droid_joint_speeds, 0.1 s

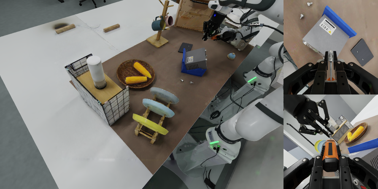R joints -42 -18 56 -158 130 92 -98, 432 -55 238, 35 93 13, 68 -15 -72, 25. L joints -9 3 -31 -100 7 101 -110, 472 58 259, 4 10 -99, 94 -33 1, 14. Camera 254 958 743, 34 -44 -83, -72 -69 8

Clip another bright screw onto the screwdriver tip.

[0.00, 0.00, 0.00, 0.01, 0.00, 0.01, 0.00, 1.00, -0.01, 0.01, 0.00, 0.01, 0.00, -0.01, 0.00, 1.00]
